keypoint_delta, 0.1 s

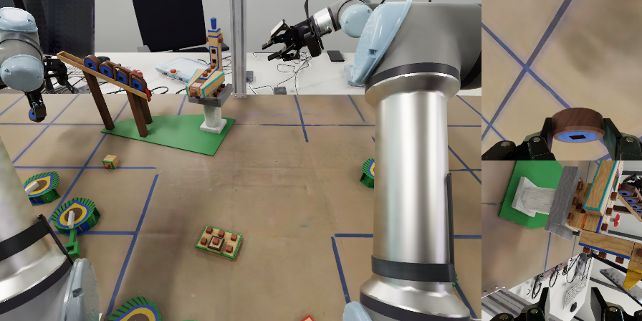R 90 337 925, -87 49 11, -50 -85 -16, 43. L -647 452 743, -40 90 18, 55 39 -73, 51. Camera 587, 0 67 75, 100 1 0

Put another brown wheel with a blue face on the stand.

R500500500502504501497496499 L531419504530481594564510524
